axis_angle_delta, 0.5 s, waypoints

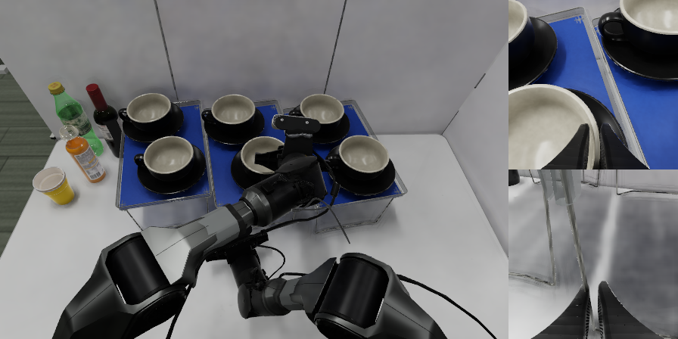R 369 73 41, 88 33 -34, 35 -94 0, 5. L 453 -62 201, 77 1 -63, -7 -99 -9, 8. Camera 1 8 732, 61 0 -79, 0 -100 0

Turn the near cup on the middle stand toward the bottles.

right position: 0.0 0.0 0.0; rotation: 0.32 -0.56 -0.77 0.1; gripper: 0.0
left position: -1.8 0.2 0.0; rotation: 0.02 0.01 -1.00 19.4; gripper: 0.0
